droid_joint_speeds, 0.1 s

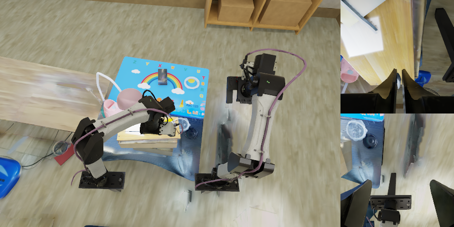R joints -11 85 110 -86 -5 -10, 276 -322 412, 49 -1 -87, -1 -100 0, 87. L joints -50 101 83 -76 -2 44, 205 78 225, 0 7 -100, -100 8 0, 7. Camera -145 -34 1086, 47 -1 -89, 2 -100 2

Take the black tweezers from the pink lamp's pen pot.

[0.00, 0.00, 0.00, 0.00, 0.00, 0.00, 0.00, 0.01, -0.01, 0.00, 0.01, 0.00, 0.00, 1.00]
